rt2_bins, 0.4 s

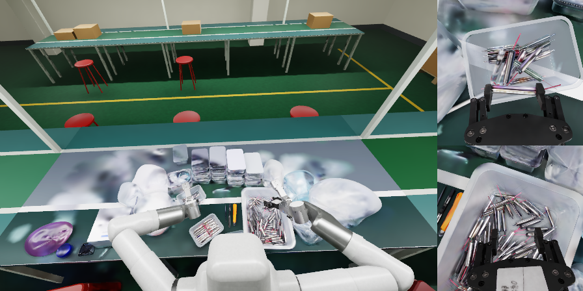R 420 -233 190, 62 23 -75, 35 -94 0, 50. L 482 234 82, 57 21 -79, 34 -94 0, 60. Camera -68 36 1161, 69 1 -72, -2 -100 -3

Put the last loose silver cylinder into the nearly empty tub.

0 128 128 128 128 128 128 74 169 124 119 129 128 111 75
